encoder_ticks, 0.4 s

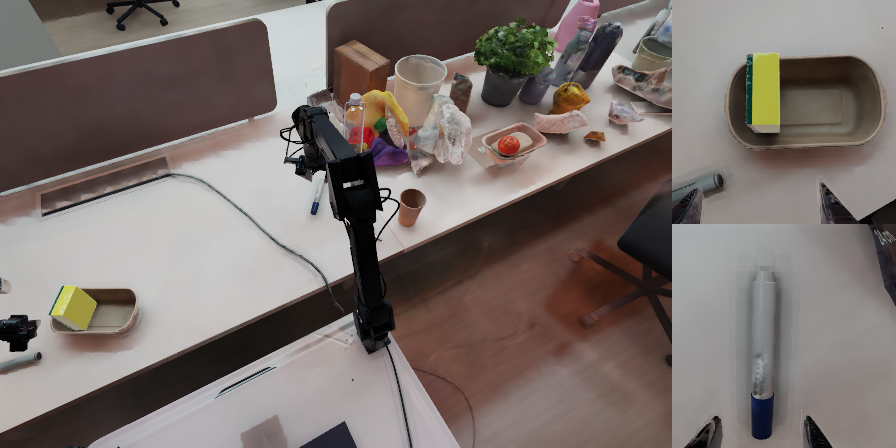R joints -7 118 105 -66 4 30, 435 -373 95, 14 -10 -98, -61 -79 -1, 39. L joints 17 66 62 -57 24 38, 281 319 194, 53 -25 -81, -44 -90 -1, 56. Camera -202 -86 862, 51 -28 -82, -46 -89 1
1969,3387,3238,1300,2095,2385,39,2245,2796,2759,1394,2319,2479,56

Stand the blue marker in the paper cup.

1965,3386,3240,1319,2108,2387,40,2245,2796,2759,1394,2319,2479,56
